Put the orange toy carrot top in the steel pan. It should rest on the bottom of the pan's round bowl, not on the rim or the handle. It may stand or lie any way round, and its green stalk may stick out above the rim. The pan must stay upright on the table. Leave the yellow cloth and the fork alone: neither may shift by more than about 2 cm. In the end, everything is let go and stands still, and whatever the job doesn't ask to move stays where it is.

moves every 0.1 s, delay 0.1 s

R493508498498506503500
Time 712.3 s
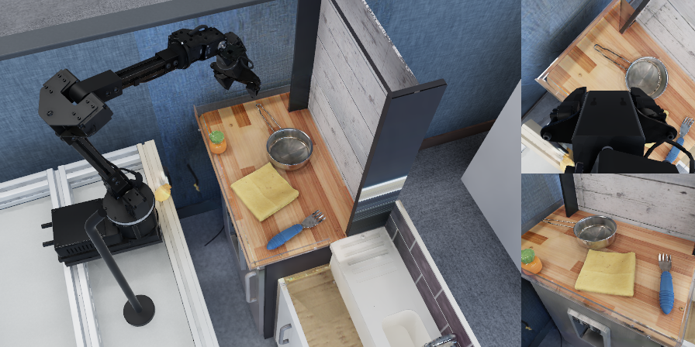C557 R493696426525593525413510549050

R487518493497513507500
R480527491494518509500
R474535489492522512500
R474540490492523513500
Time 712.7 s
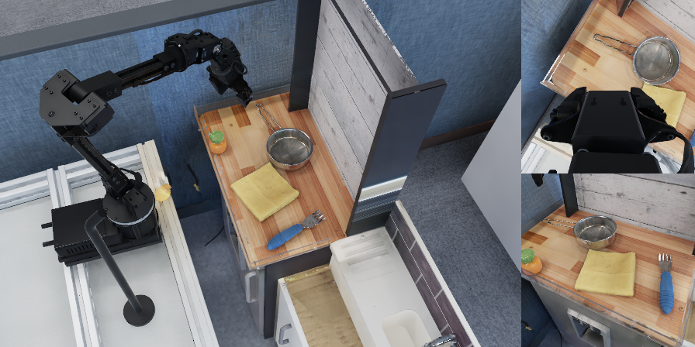C557 R487702424521596518426504567050

R476541490492523513500
R482539491492520512500
R487538492493518511500
R493530494496511507500
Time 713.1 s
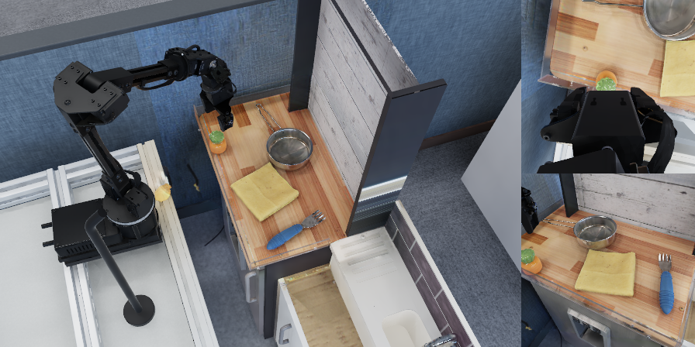C557 R479717422508600504448501585050

R495522494497504503500
R497512496499503502500
R498505496
R499503496
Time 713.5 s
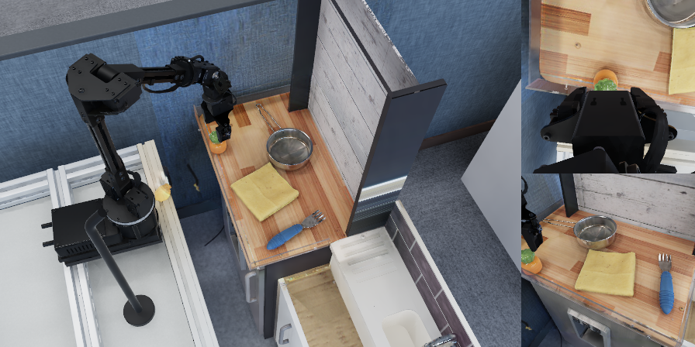C557 R478724421506600500452502587050

R499502497
R499502496
R499502496
R499501498
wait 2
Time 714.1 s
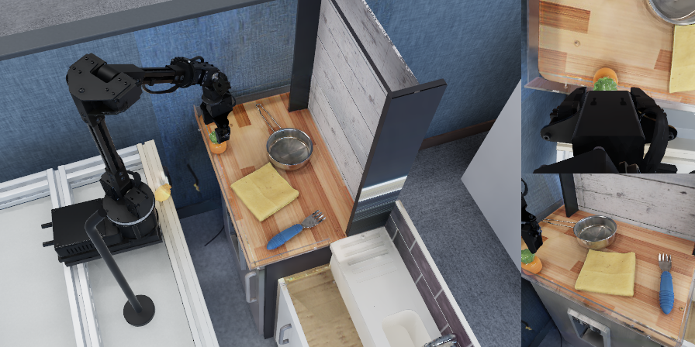C557 R478724421505600500452502588050

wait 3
R500507500
R500513500
R499514499
R499511500
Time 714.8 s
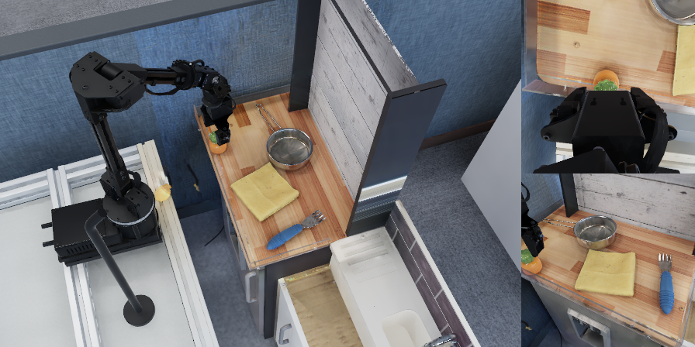C557 R478727421505600501452502588050

R499509500
R499508500
R499508499
R500508499
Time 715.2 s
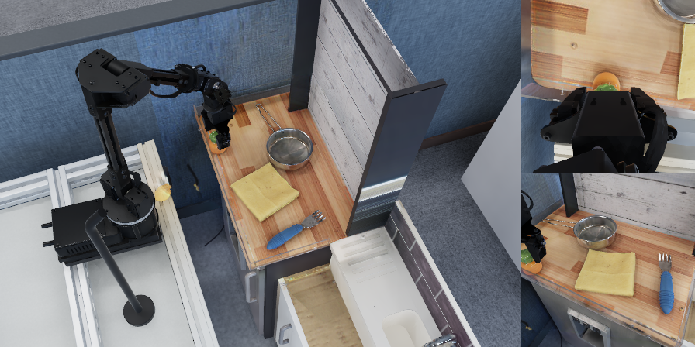C557 R478730421505600501453502588050

R500507500
R499504500499499500460
R499502499499499500460
R500501499500500500464
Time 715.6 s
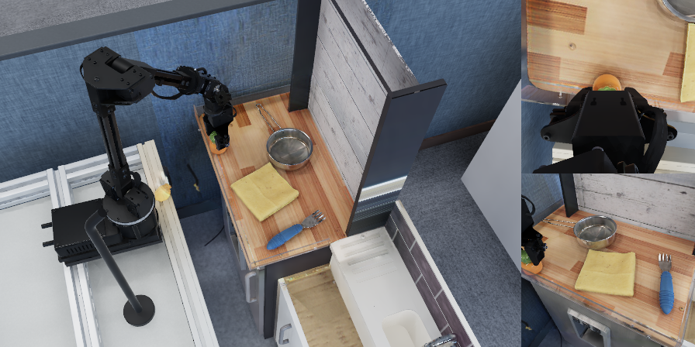C557 R478732421504600500453502588034

R500501499500500500469
R500501499500500500469
R500501500499499500469
R500500500
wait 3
R507486503
R513471507
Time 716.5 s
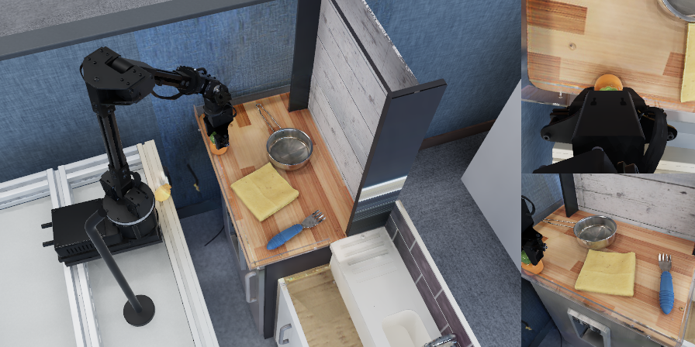C557 R478732421504600500453502588031

R532463502
R547461496503500498490
R559473489503503498490
R564484489502503498490
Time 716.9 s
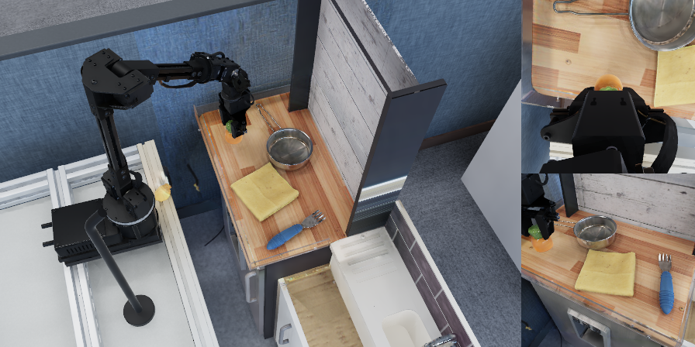C557 R490721421504600499450503587031

R560496490
R555503491
R540507493
R527509495
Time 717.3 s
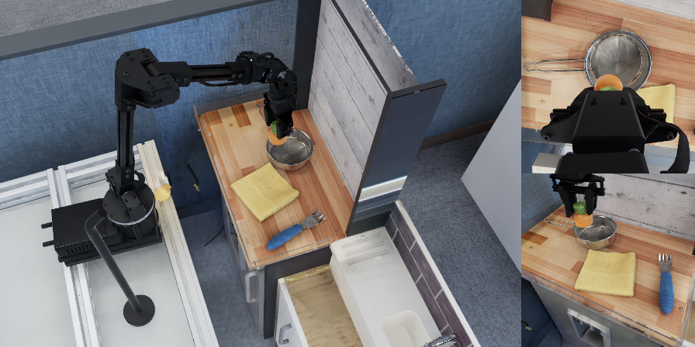C557 R512719418506600499452503587031

R512505497
R505500499
R502497501
R502497501
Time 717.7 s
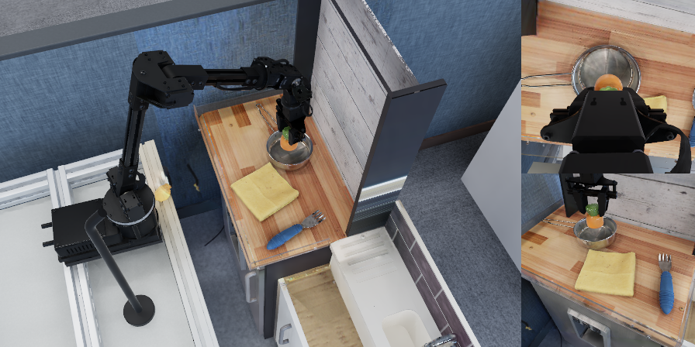C557 R516722416505600499452504588031

R502497500
R502497500
R501498500
R501498500
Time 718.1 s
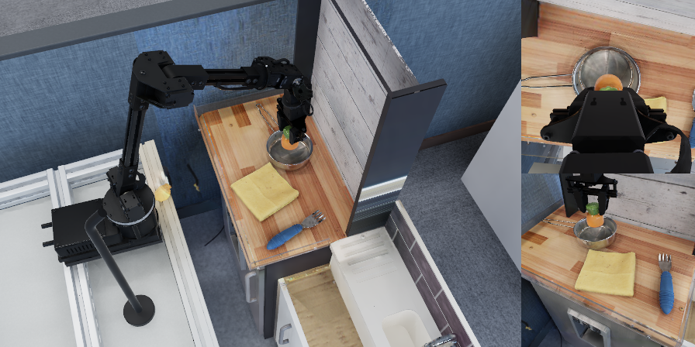C557 R517721417505600499452503588031

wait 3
R500508500
R499516500
R498519499
R498517499
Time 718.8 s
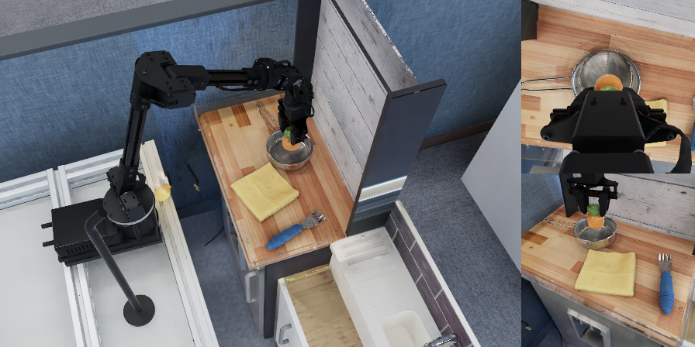C557 R517724417506600500452503588031

R498514499
R498512500
R498511500
R498510499
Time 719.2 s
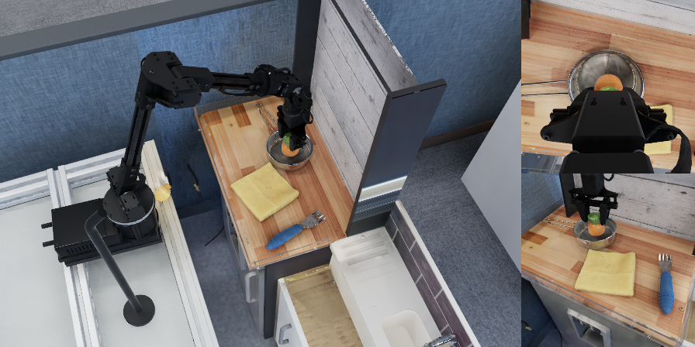C557 R517728417505600500452503588031

R498511499
R499510500
R499508500
R498504500
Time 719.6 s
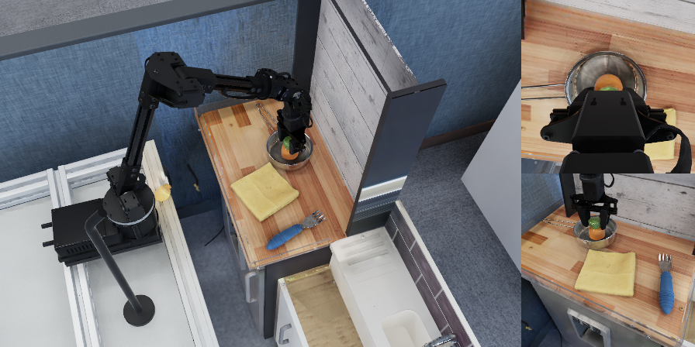C557 R517731417505600500452503588031

R498502500
R498503500
R499502500
hold
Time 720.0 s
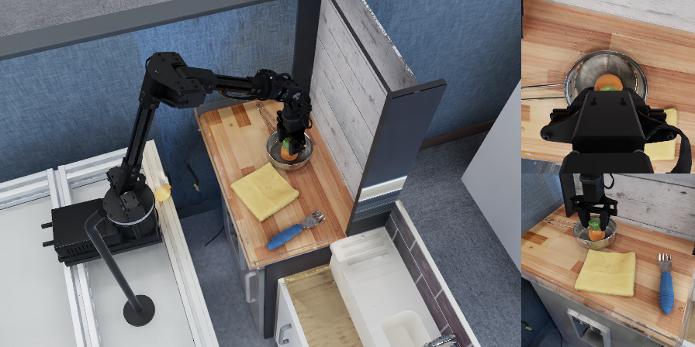C557 R517732417505600499452503588031

hold
hold
R500501500500500500519
R500501500500500501519
